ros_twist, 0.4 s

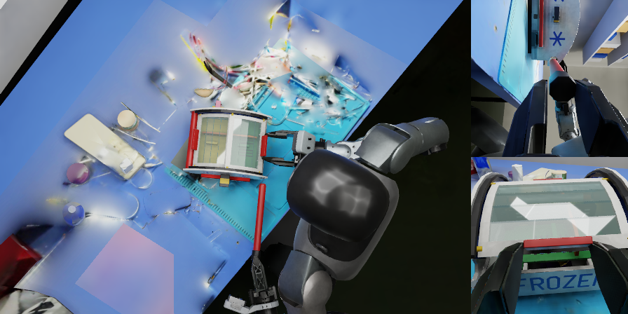R 191 -79 76, 89 42 -16, 42 -91 -5, 50. L 73 156 59, 70 -72 -1, 1 0 100, 20. Camera 130 154 1206, 10 -15 -98, -84 -55 0

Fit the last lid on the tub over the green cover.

right_twist: {linear: {x: 0.000, y: 0.000, z: 0.000}, angular: {x: 0.00, y: 0.00, z: 0.00}}
right_gripper: {position: 0.007}
left_twist: {linear: {x: 0.008, y: -0.021, z: -0.006}, angular: {x: -0.01, y: 0.00, z: 0.01}}
left_gripper: {position: 0.000}
